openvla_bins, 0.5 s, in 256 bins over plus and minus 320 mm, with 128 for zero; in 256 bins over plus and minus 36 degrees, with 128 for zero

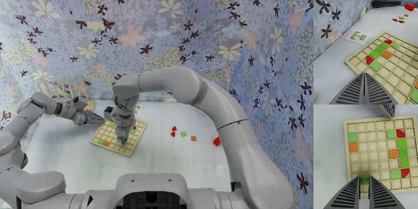R -159 175 1102, -13 60 79, 44 -67 59, 21. L -289 84 1212, 65 27 71, 37 71 -61, 0. Camera 998, 2 -66 -75

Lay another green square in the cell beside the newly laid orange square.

114 130 131 130 119 120 39 128 128 128 128 128 128 0
